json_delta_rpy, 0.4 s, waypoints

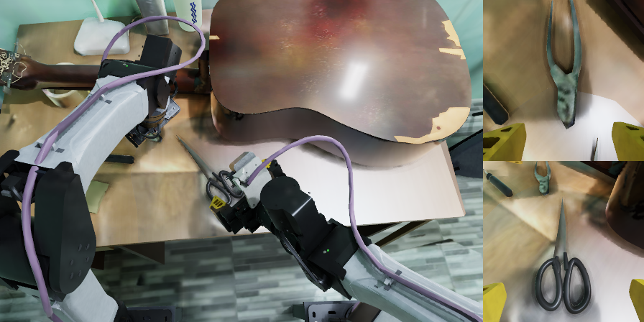R 249 -1 102, 64 55 -54, 65 -76 0, 88. L 400 186 78, 28 27 -92, 72 -69 2, 61. Camera 54 8 716, 37 -2 -93, -3 -100 2

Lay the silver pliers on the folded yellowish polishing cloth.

{"right": {"position": {"x": -12.1, "y": -11.7, "z": 5.7}, "rotation": {"roll": -1.2, "pitch": 1.4, "yaw": 0.5}, "grip": 0.94}, "left": {"position": {"x": 2.8, "y": 1.1, "z": -11.4}, "rotation": {"roll": 1.9, "pitch": 0.0, "yaw": 1.4}, "grip": 0.64}}
